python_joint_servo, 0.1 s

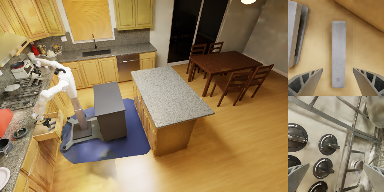R joints 15 -38 -30 -25 24 -48 55, 610 -524 142, 56 21 -80, 77 22 59, 85. L joints 150 30 -94 -83 19 -40 -20, 301 453 -147, -10 -8 -99, -56 83 -1, 46. Camera -608 2021 1444, -22 -74 -64, -96 28 0
right.servo_j([0.262, -0.663, -0.520, -0.429, 0.412, -0.832, 0.966])
right.gripper.move(0.085)
left.servo_j([2.619, 0.530, -1.645, -1.456, 0.335, -0.706, -0.349])
left.gripper.move(0.046)

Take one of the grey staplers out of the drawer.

left.servo_j([2.627, 0.539, -1.633, -1.469, 0.334, -0.690, -0.340])
